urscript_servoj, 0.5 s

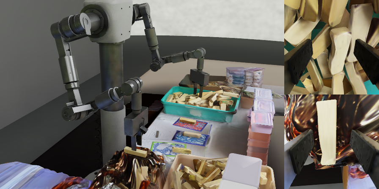R joints 109 -76 -83 -102 12 122 0, 333 -422 155, 0 -1 -100, -8 -100 1, 49. L joints -102 -84 92 -95 -9 108 -53, 441 509 115, -1 -3 -100, 76 -65 1, 57. Torso joints 400. Base. Camera 840 -1673 910, -34 88 -34, 93 36 0
servoj([1.9002, -1.3274, -1.4432, -1.7746, 0.2127, 2.1249, -0.0080]) # right
rq_move(121) # right
servoj([-1.7822, -1.4577, 1.6137, -1.6588, -0.1592, 1.8770, -0.9230]) # left
rq_move(99) # left
set_torso([0.400])
set_base([0.000, 0.000, 0.0000])

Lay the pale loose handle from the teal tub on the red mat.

servoj([1.9003, -1.3362, -1.4519, -1.7672, 0.2091, 2.1154, -0.0024]) # right
rq_move(120) # right
servoj([-1.7788, -1.4643, 1.6235, -1.6543, -0.1543, 1.8689, -0.9249]) # left
set_base([0.000, 0.000, -0.0001])
